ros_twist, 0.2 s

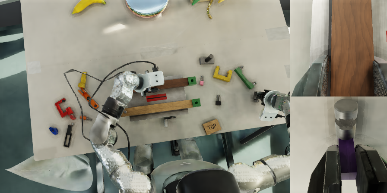R 266 -385 29, 34 -7 -94, 20 98 0, 12. L 333 37 78, 2 -65 -76, -100 -2 0, 30. Camera 176 101 833, 16 -2 -99, -10 -99 0

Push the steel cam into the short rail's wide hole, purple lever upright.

right_twist: {linear: {x: 0.072, y: 0.066, z: 0.119}, angular: {x: 0.00, y: -0.01, z: 0.03}}
right_gripper: {position: 0.000}
left_twist: {linear: {x: 0.000, y: 0.000, z: 0.000}, angular: {x: 0.00, y: 0.00, z: 0.00}}
left_gripper: {position: 0.000}
